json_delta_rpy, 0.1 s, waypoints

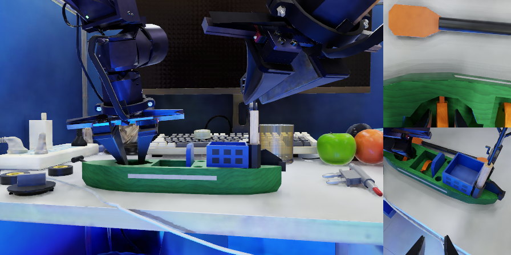R 256 -83 131, 75 30 -58, 38 -93 0, 17. L 420 75 35, 28 -7 -96, 6 -99 9, 20. Camera -33 -16 111, 100 0 -4, 0 -100 0

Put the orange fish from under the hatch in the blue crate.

{"right": {"position": {"x": 0.2, "y": 0.2, "z": 0.6}, "rotation": {"roll": 0.0, "pitch": 0.3, "yaw": 0.4}, "grip": 0.18}, "left": {"position": {"x": 0.3, "y": 0.1, "z": 0.0}, "rotation": {"roll": -0.3, "pitch": 0.2, "yaw": -0.4}, "grip": 0.00}}
